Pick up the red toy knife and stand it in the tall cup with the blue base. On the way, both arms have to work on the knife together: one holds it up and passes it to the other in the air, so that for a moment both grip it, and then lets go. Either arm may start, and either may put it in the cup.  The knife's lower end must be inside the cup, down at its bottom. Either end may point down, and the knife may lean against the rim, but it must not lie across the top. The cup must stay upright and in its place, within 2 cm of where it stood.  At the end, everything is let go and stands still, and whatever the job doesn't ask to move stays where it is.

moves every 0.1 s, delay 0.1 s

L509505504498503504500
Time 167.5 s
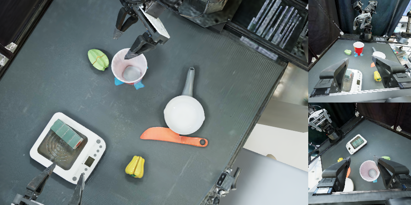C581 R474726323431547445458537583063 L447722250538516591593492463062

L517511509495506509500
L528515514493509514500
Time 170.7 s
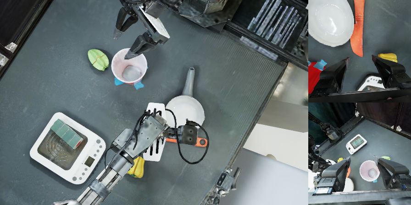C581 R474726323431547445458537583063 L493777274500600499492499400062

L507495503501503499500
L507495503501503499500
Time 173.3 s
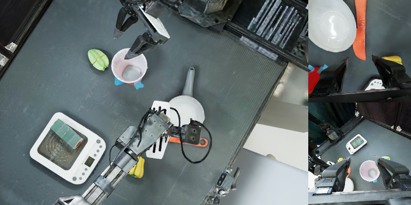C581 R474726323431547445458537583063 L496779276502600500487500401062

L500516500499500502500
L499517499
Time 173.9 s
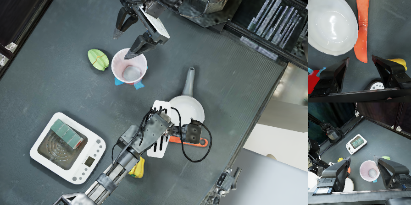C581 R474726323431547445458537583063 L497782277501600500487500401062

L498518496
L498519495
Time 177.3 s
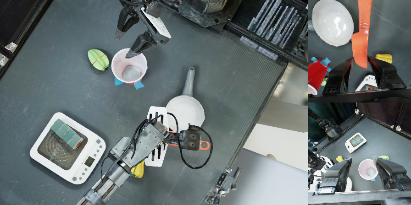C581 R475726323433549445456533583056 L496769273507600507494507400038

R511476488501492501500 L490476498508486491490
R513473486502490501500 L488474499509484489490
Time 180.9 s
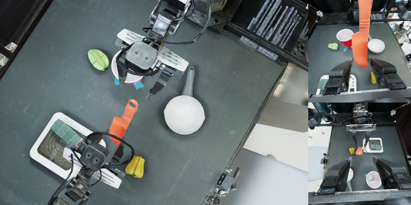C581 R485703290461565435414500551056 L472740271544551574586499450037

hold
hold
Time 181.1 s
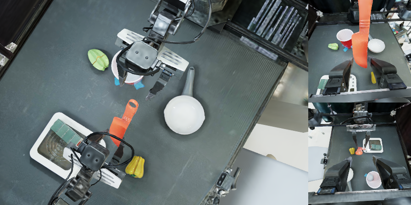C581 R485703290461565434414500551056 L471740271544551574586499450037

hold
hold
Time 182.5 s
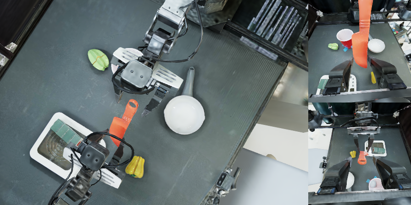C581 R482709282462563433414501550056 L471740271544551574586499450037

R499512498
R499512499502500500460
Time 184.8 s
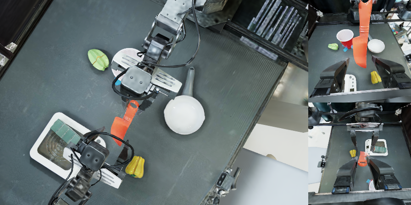C581 R482713281463564433413500549023 L472739271544550574586499450061

R500495515502502499490 L496496492
R502494530504503498490 L491492484
R502494529503503499490 L491493485
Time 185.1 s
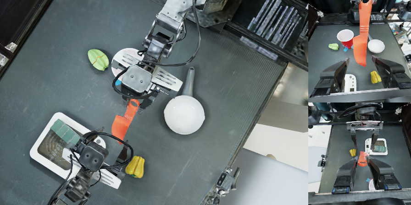C581 R483713283463566435413500550023 L471738271544550575587499450061

R501498533504504498490 L490496482
R502501537506505497490 L488496479
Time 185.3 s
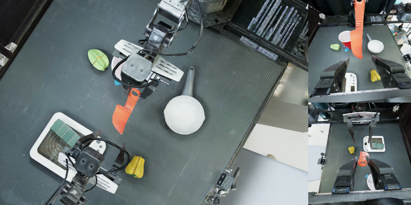C581 R483711288462567436414500551023 L470735269544549575587499450061

R502501544507506496490 L487493476
R501501533505505497490 L490498481
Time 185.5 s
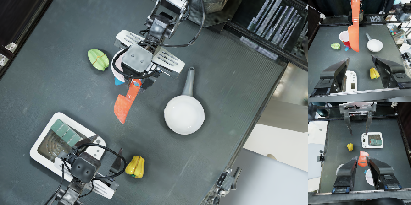C581 R484711295462570440416500554023 L468732265544549575586499450061

R501502533505505497490 L492502485
R502504536505506496490 L492503487
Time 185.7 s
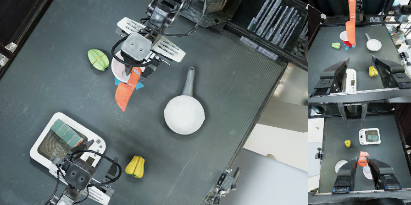C581 R484711301461572443417500556023 L466730262544549575587498450061

R502505541506507496490 L493503487
R501505532505505497490 L495504490
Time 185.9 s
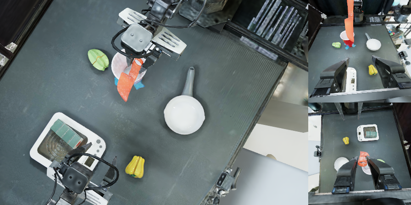C581 R484711307461574446419500559023 L465729260544549575587498450061

R502505527505505497490 L497507493
R502506524504505497490 L498510496
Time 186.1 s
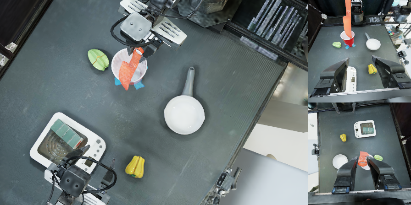C581 R485711313460576449421500562023 L464728259544549575587498450061

R501507522504504497490 L498510497
R500506519503504497490 L499509497
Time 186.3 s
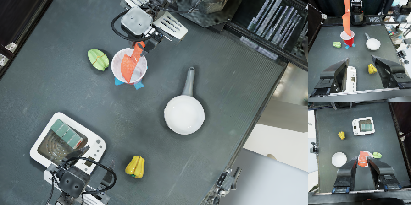C581 R485711316460578452423500564023 L464728259545549575587498450061

R500506516503504497490 L499510497
R501505513503503498490 L499508498
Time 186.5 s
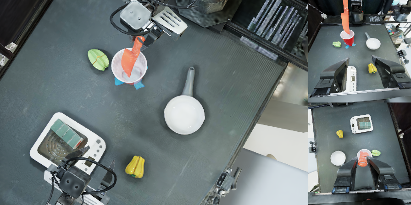C581 R485711320460579453424500565023 L464729259544549575586499450061

R500506511503502498490 L499505499
R499506510502502498490 L500503500
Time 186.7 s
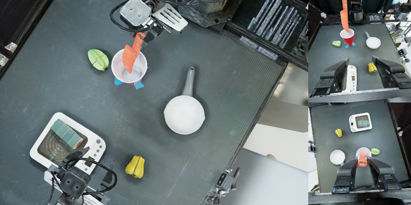C581 R486712322460580455425500566023 L464730258544550574586499450061

R499506510502503498490
R500506510502502498490
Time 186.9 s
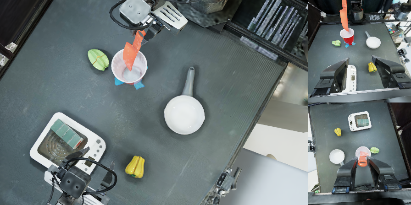C581 R486712323460580456426500567023 L464730258544550574586498450061

R500505507502501499490
R499505504
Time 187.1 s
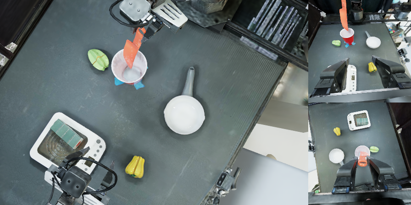C581 R486712324460580456427500568023 L464730258544551574586499450061

R500505502
R500505502
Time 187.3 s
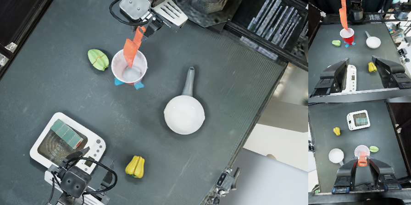C581 R486712325459580456427500568023 L464730258544551574586499450061

R499505501
R499505501
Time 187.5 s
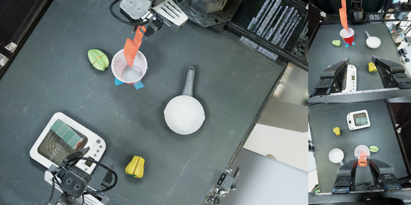C581 R486712325460580457427500568023 L464730258544551574586499450061

R499504501
R499504501
hold
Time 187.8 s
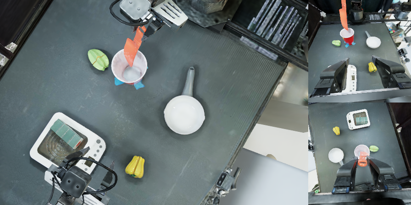C581 R486713325460581457427500568023 L464730258544551574586499450061

hold
hold
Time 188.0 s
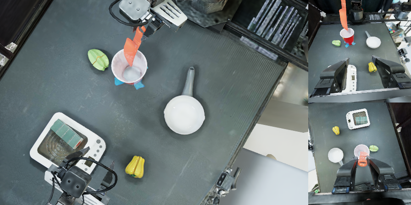C581 R486713326460581457427500568023 L464730258544551574586499450061

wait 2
R501513499
R501526499
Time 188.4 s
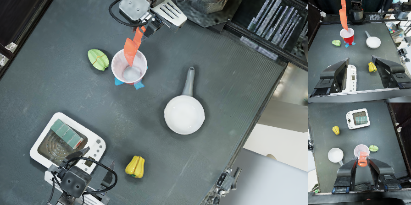C581 R486714326460581458427500568023 L464730258544551574586499450061

R502536498
R501538498
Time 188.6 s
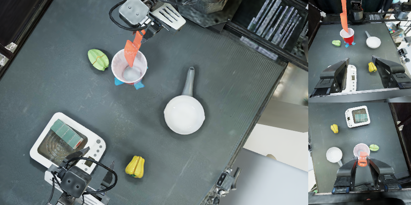C581 R486718326460582458427499568023 L464730258544551574586499450061

R502533498
R502531497
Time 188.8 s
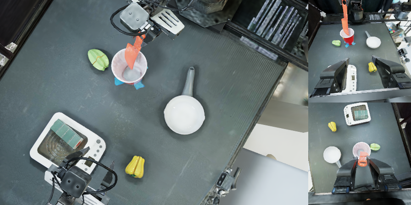C581 R485726326460582459427499569023 L464730258544551574586499450061

R502528497
R501526497
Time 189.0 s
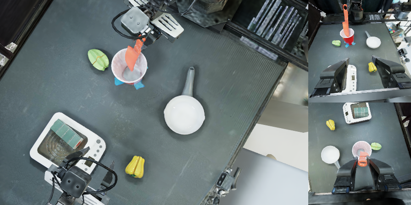C581 R485731326460581458427499569023 L464730258544551574586499450061

R501522497
R502515497
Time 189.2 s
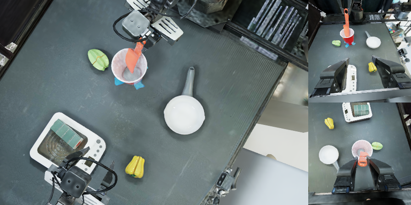C581 R485736326460581458427499569023 L464730258544551574586499450061

R502512497
R502510497
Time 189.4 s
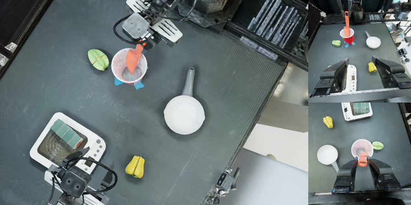C581 R485739325460581458427499569023 L464730258544551574586499450061

R502509497
R502509497
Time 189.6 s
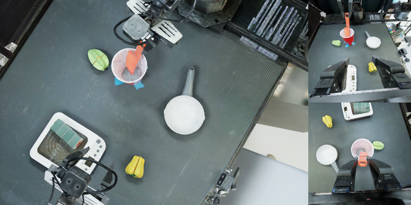C581 R485740325460581458427499569023 L464730258544551574586499450061

R501509497
R501508497
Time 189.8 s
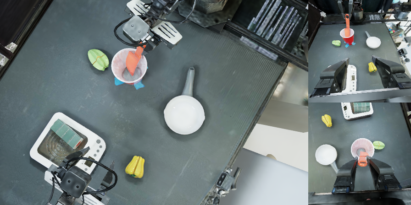C581 R485742325460581458427499569023 L464730258544551574586499450061

R501507497
R502504498
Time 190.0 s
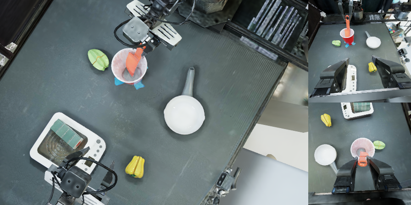C581 R485744325460581458427499569023 L464730258544551574586499450061

R502501498
R502500498
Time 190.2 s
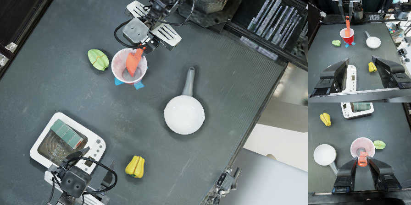C581 R485744325460581458427499569023 L464730258544551574586499450061

R502501498
R502500498
R502500498
R502500498
R502500498
R502500499
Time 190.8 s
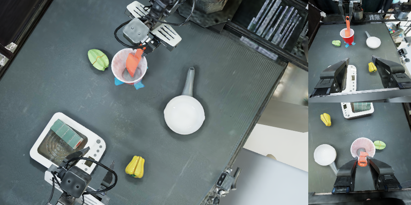C581 R485744325460581458427499568023 L464730258544550574586499450061

hold
hold
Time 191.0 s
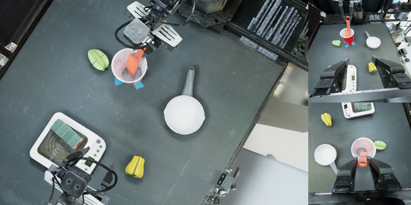C581 R485744325460581458427499568023 L464730258544550574586499450061

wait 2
R500500500500500500528
R500500500500500500528
R500500500500500500523
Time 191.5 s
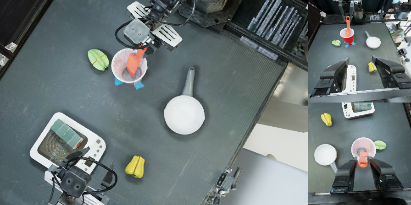C581 R486745325460581458427500568035 L464730258544550574586499450061

R500500500500500500505
hold
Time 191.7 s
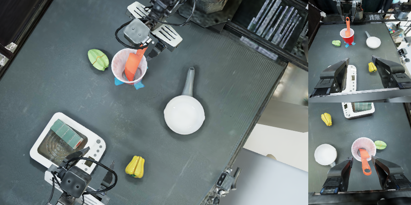C581 R486745325460581458427500568049 L464730258544550574586499450061

hold
hold
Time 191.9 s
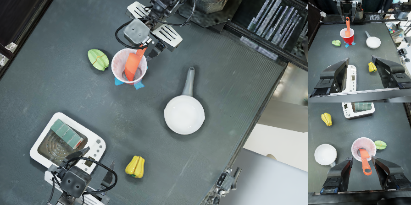C581 R486745325460581458427500568049 L464730258544550574586499450061

R503485504
R507470508
R509451511
